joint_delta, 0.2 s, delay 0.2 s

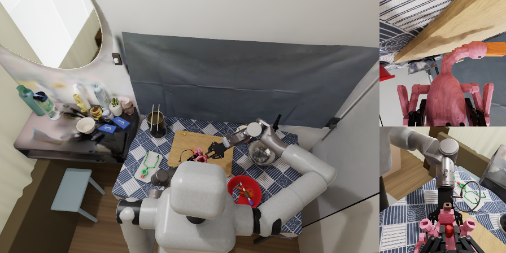R joints 97 54 -108 -97 55 -20 65, 330 -47 240, -33 79 -51, 82 51 27, 14. L joints 22 -2 11 -128 -146 -16 57, 346 -16 123, 57 -74 -36, 82 51 26, 62. Camera -181 10 1243, 56 4 -83, 7 -100 0

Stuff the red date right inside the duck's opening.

R479476492479476513443486 L500500500500500500500459
